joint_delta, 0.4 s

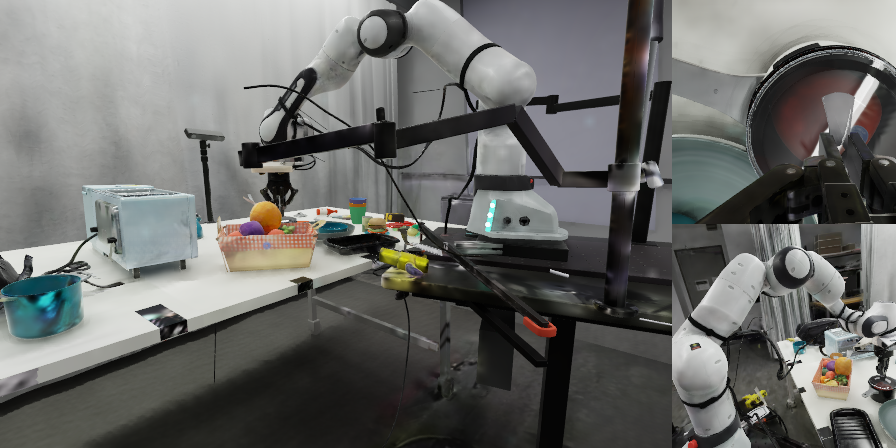R joints 8 47 -15 -92 14 138 61, 684 -55 109, -1 -1 -100, 95 30 -1, 12. Camera -40 1002 310, 43 -89 -19, -90 -43 0

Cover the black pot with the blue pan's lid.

R498496502493505503490489
